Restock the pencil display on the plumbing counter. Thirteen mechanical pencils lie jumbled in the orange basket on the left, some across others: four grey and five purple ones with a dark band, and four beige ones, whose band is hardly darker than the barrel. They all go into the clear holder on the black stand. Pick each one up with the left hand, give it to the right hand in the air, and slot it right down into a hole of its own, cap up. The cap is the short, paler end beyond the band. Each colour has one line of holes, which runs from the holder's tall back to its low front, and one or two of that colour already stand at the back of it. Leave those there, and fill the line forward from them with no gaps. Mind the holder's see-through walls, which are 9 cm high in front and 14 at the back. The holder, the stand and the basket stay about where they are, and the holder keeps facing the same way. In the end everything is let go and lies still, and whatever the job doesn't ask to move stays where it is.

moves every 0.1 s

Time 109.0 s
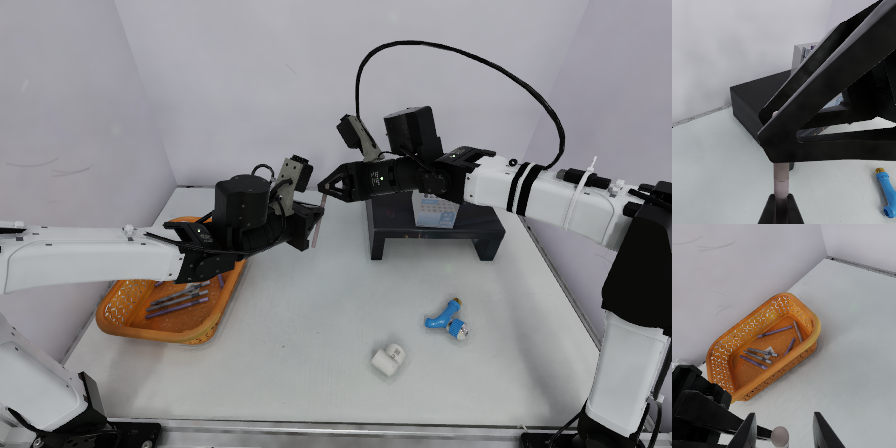C541 R494593384415541533550544575032 L494602379564525573576492436007

L501503499
L501503499
L501503499
R500502500 L501503500
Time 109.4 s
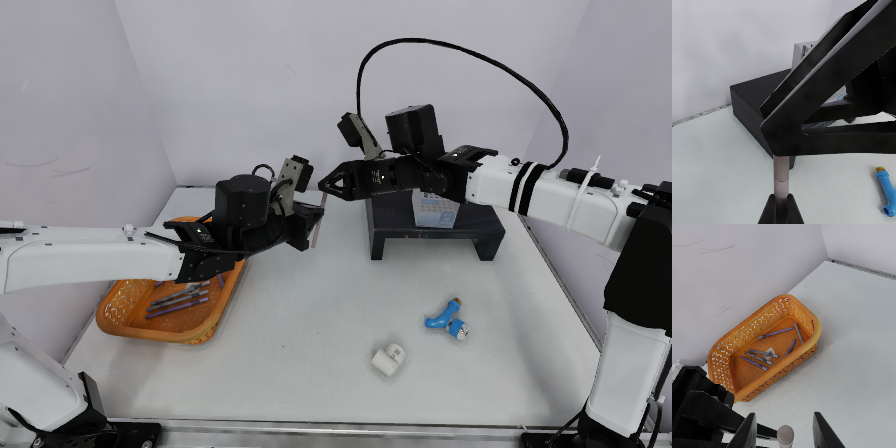C541 R494592384415540533550544575032 L494602379564526573576493436007

R500503500 L501502500
R500503500
R500503500500500499468
R500503500500500499468
R500503500500500500482
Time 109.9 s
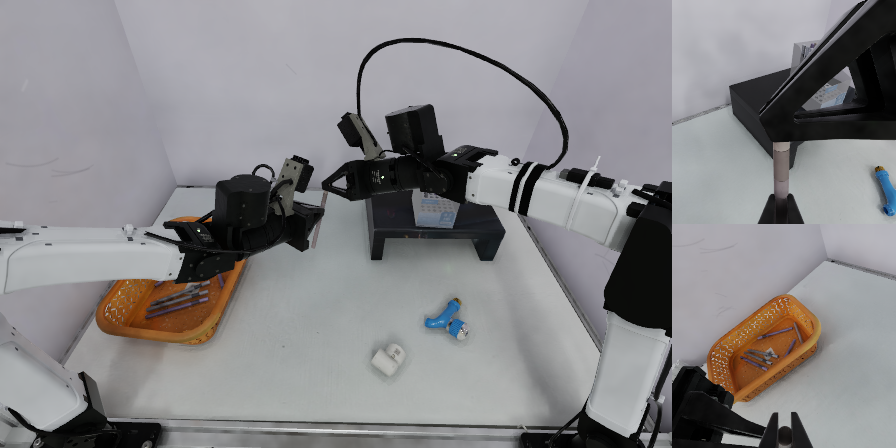C541 R494592384415540534550543575007 L494603379564526573576492436007

R500503500500499500494
R500502500500499500494
R500502500500500500494
R500503500
R500502500
L500501500500500500520
L500500500501500500520
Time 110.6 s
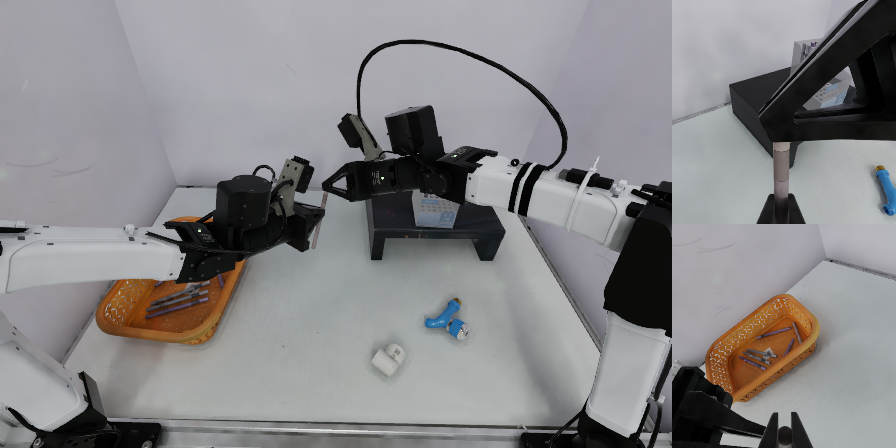C541 R494593384415540534551543575007 L494603379563527573576492436017

L500499500501500500518
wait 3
L491493490
L483487482
R515495502502500498494 L470491484496496501496
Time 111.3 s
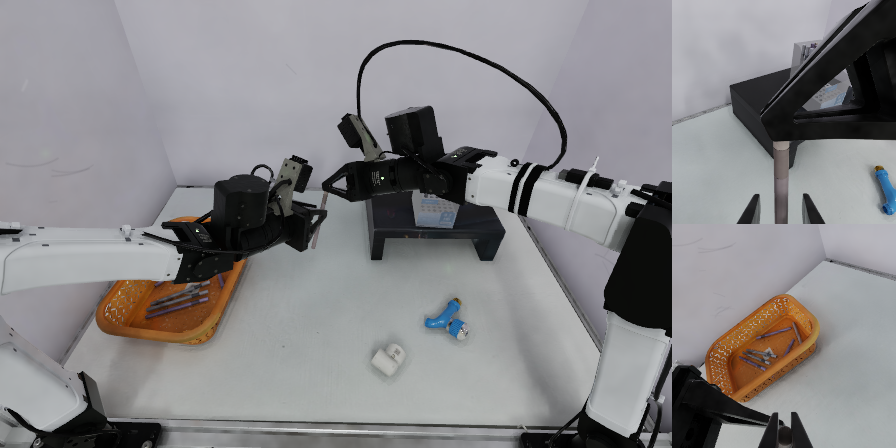C541 R494593384415540534550543575007 L492601377564526573576492436025

R530490504505501497494 L460499488490493503500
R556482509510504494494 L453522509480488505500
R578474514513506491494 L446547529471482508500
R592470518516507489494 L436562540462477508500
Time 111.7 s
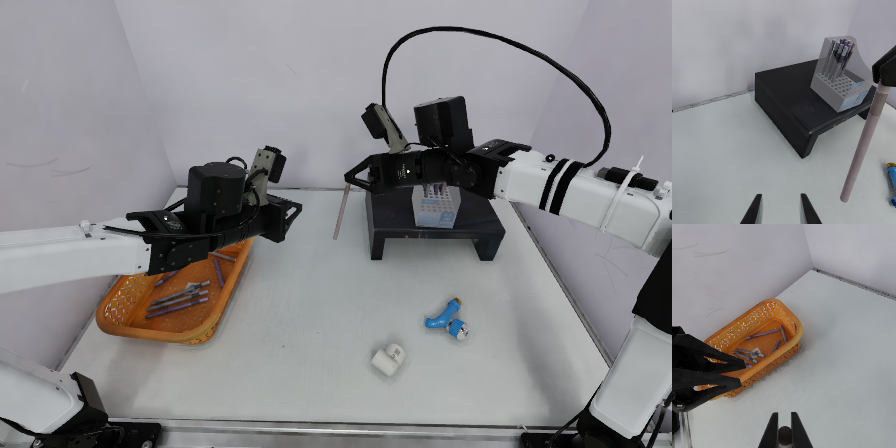C541 R509586386417539541554535577007 L479602382554536576584487447023

R595472518516506488494 L434563539458475505500
R592482514515505486494 L428563528455473502500
R589490513513504485494 L424562519454471500500
R584496516511503485494 L422558506453469497500
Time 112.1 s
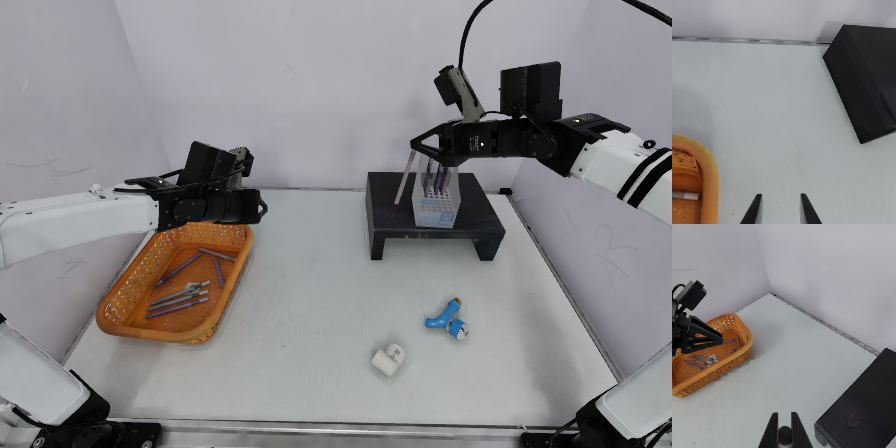C541 R535574392424535555563517576007 L460615395534561571594476476023

R580496518510503486494 L421554497454467496500
R567499531507501488494 L431546486458470495500
R555497542506499491494 L440539480462472495500
R537503555504497494494 L453538476467477495500
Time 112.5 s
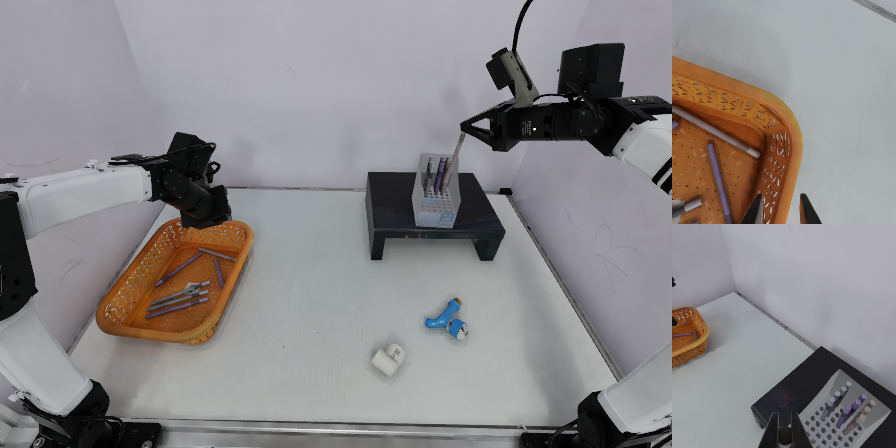C541 R560567403432534565569499573007 L435628399516584551593470519023

R526522563498496496494 L461539476471480495500
R515545556494497497494 L474539478478485496500
R509554545494497498494 L484537481484490497500
R507552531496498499494 L494526484490495498500
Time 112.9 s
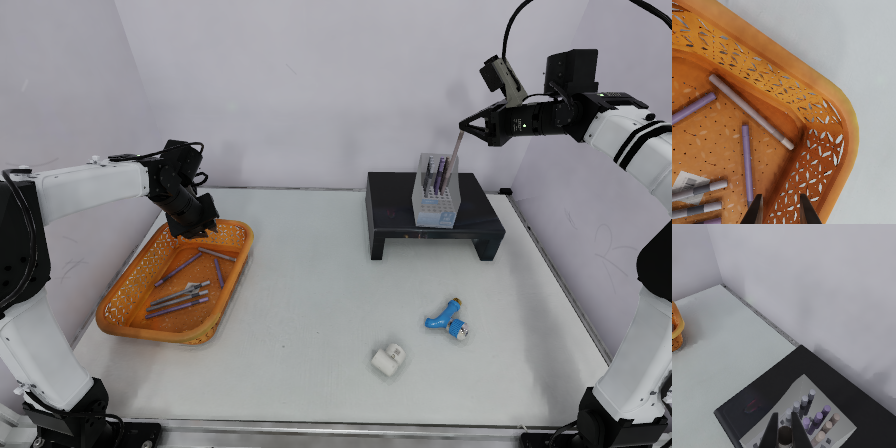C541 R565577418432538563567499574007 L427636397513591539589471537023

R506543525 L497521484492497499500
R509539521 L496516487493497500500
R511537519 L496513489494498500500
R511533515 L496513489494498500500
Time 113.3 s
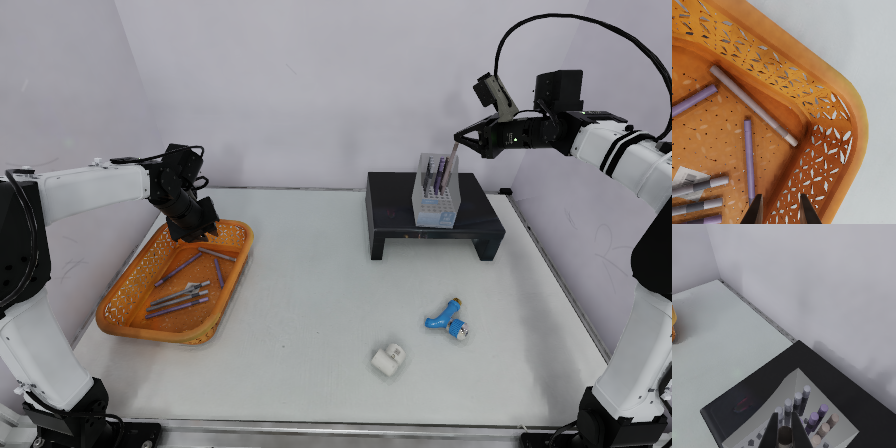C541 R565585421431537562567499575007 L427638396514592537588471538023

R511530513 L496512489494498500500
R509526511 L496511490495498500500
R508525510 L497509491496498500500
R507522509497500499494 L498505493497499500500
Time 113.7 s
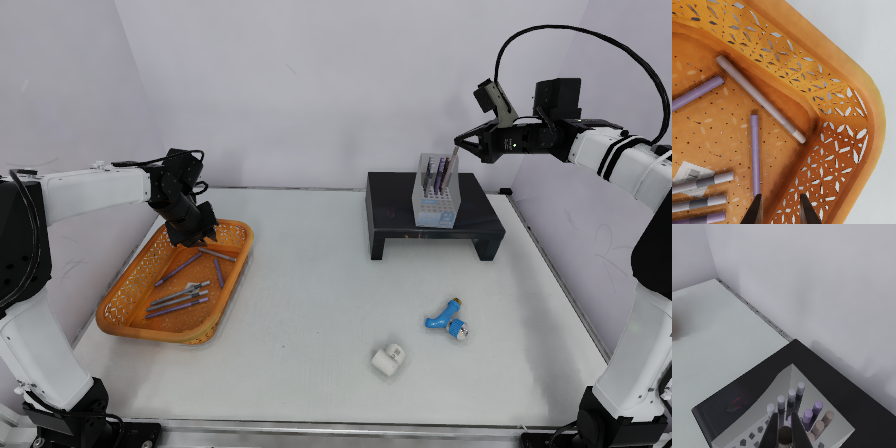C541 R566588423431536563566497575007 L427641394513593534587473540023

R507522508496500499494 L499502496
R507521508496500499494 L500499498
R507521508495500500494
R507521508495500500494
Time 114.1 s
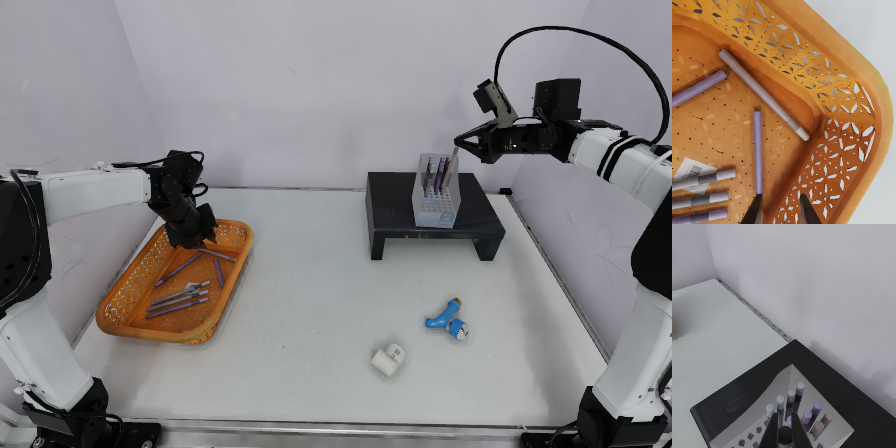C541 R566588423431536563566497575007 L426641393513593533587473541023

R507521508495500500494
R506519507496501500494
R503510504 L500498501
L500498501
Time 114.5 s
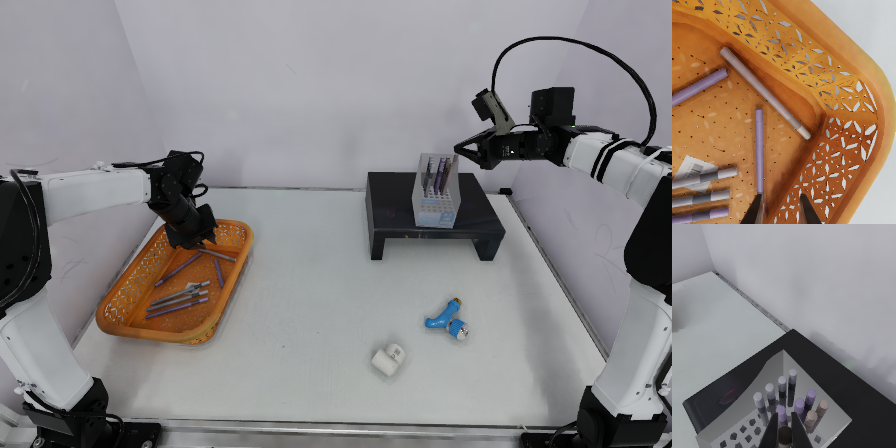C541 R568594425431538562567500574007 L426641393513594533587473541023

R499498498 L500498502
R499498498 L500498502
R499498499 L500498501
R499498499 L500498501
R499498499 L500498501
R499498499 L500498501
R500498499 L500498501
R500498499 L500498501
R499497499 L500499501
R499497499 L501498501
R500497499
R500497499 L500498501
R500502501499500500494 L501512501
R500508502 L501526500
R500511503498500500494 L501541500
R500515504497500500494 L500554498
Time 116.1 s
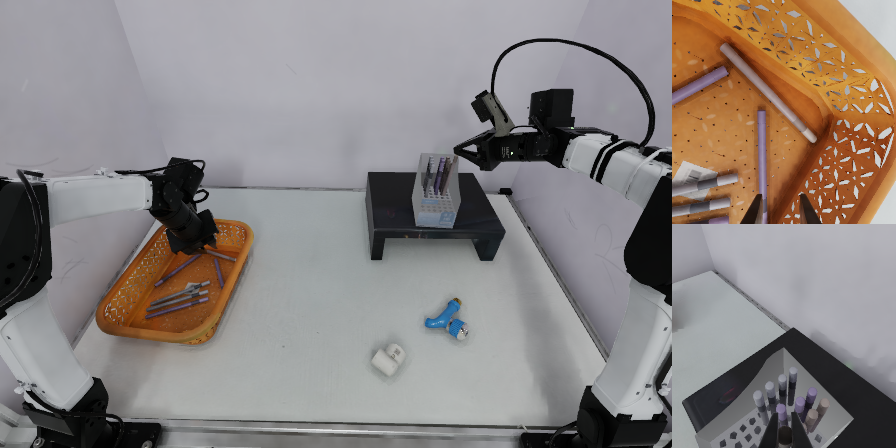C541 R568594425431539562567500574007 L426647392513594533587474541023

R500515505496500500494 L501549501
R500517506496500500494 L502539504
R500517506496500500494 L502527506
R500517506496500500494 L503522506503500500500
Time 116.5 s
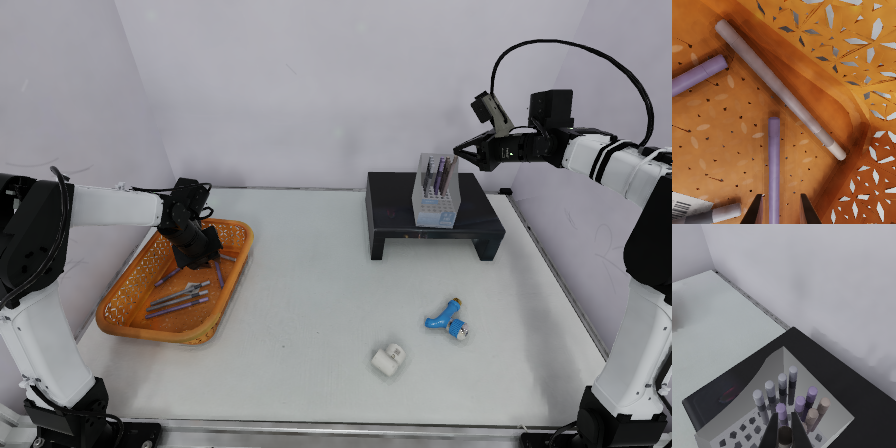C541 R568595425431539561567500574007 L426657392513594532587474541023

R500515505496500500494 L502523503
R500514505497500500494 L501525500
R500512504 L501523498
R500508503 L501519498
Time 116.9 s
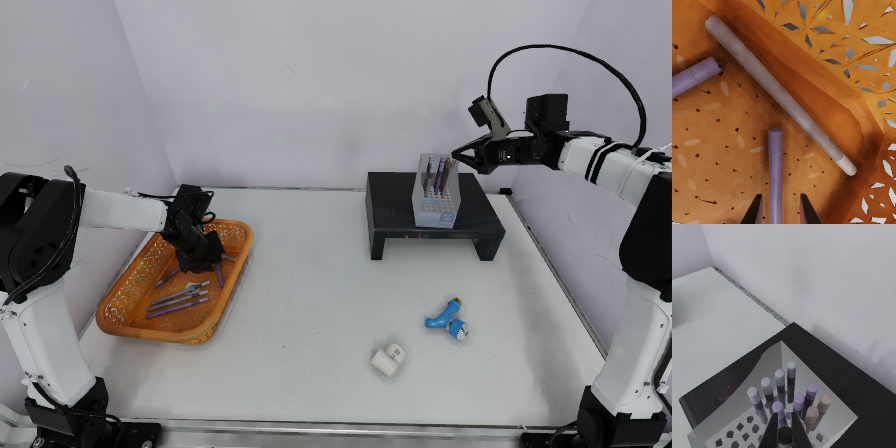C541 R568598426431540560567502575007 L426661393513593533587473541023

R500504501 L501514498
L501512498
R500496499 L501512496
R500496499 L501512495
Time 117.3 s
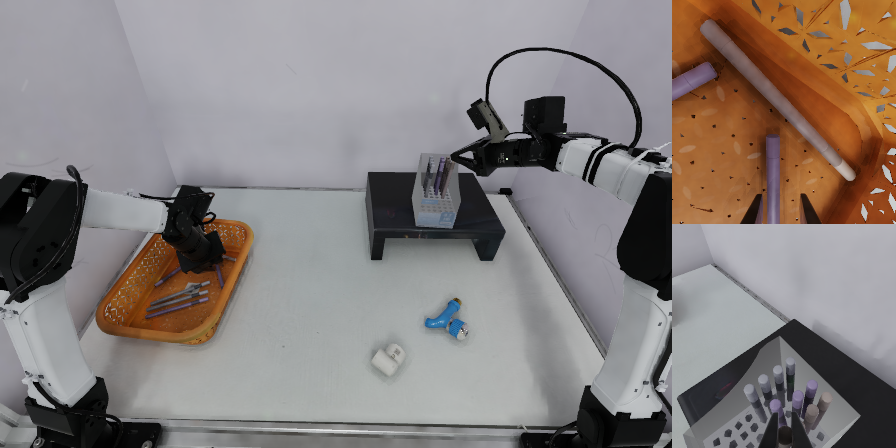C541 R568600427431541560567503575007 L426662394513593534587472541023

R500496499 L500512495
R500496499 L500512495
R500496499 L501511495
R500497499 L501507497
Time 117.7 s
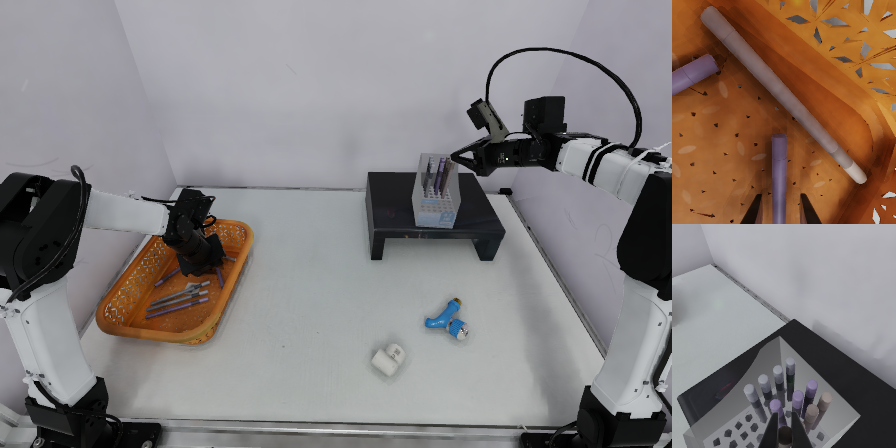C541 R568600427431541560567503575007 L426663393513593533587473541023

R500497499 L501504498
R500496499 L500504497
R500497499 L500504497
R501497499 L500504497
R501497499 L499504497
R500497499 L499504497
R500497499 L499504497
R500497499 L499504497
R501497499 L499504497
R500497499 L499504497
R500501500 L499502497
R500505501499500500494 L499501497
R500506502 L499502497499500500491
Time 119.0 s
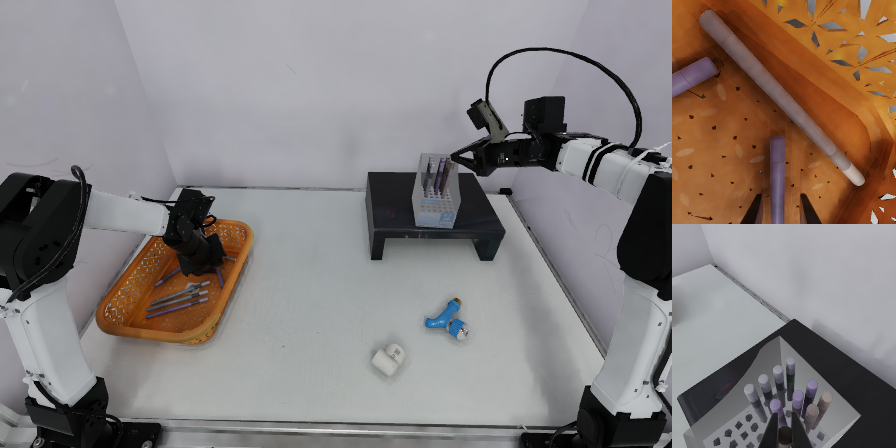C541 R568600427431541560567503575007 L426664394513593534587472541021

R500507502 L499503497499500500491
R500507502 L500502497499500500481
R500507502 L500502497499500500486
R500507502 L501501498499500500494
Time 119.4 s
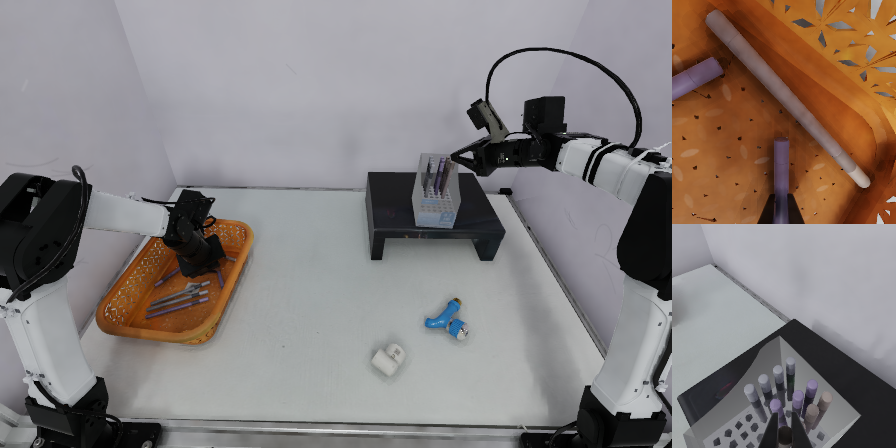C541 R568600427431541560567503575007 L426664393512593534587473541007

R500507502 L500501498499500500494
R500507502 L500501498499500500494
R500507502 L501501498
R500507502 L500500498
R500507502498500500516 L499485497
R500507502498500500516 L499470497
R500491502499500500540 L494443496500500500494
R500476501499500500539 L489416496503499501494
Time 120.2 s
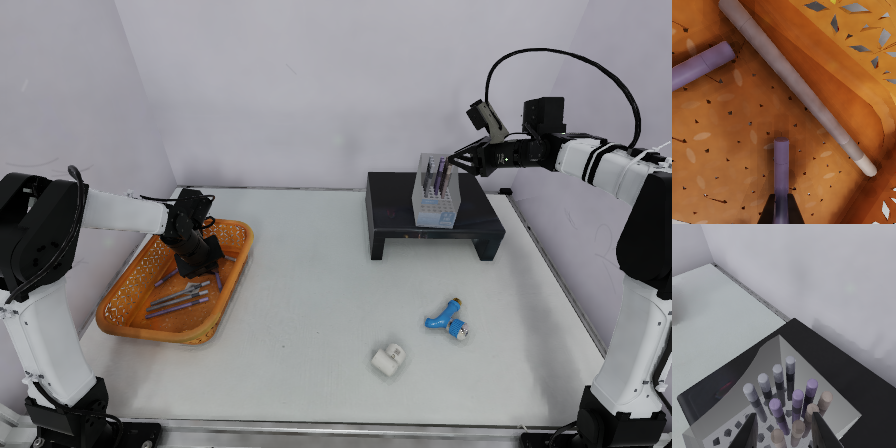C541 R568600427431541560567503574041 L425661391511595530587476543007

R491464493505497497529 L492394502513498503494
R482458483512494494508 L495383508522496506494
R467476466522489488500 L511396510521499504494
R453486451531485483500 L527412512517502502494
